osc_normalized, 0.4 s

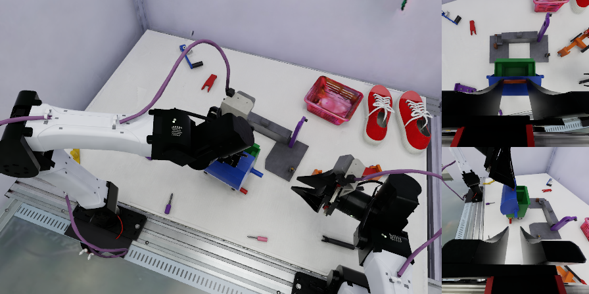R 184 -146 172, 25 96 -9, 97 -25 2, 26. L 224 40 195, 80 -14 -58, -21 -98 -5, 54. Camera -153 -67 800, 50 17 -85, 33 -94 1

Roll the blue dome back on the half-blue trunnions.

[0.000, 0.000, 0.000, 0.000, 0.000, 0.000, 0.40, 0.000, 0.002, 0.002, 0.005, -0.005, 0.004, 0.72]
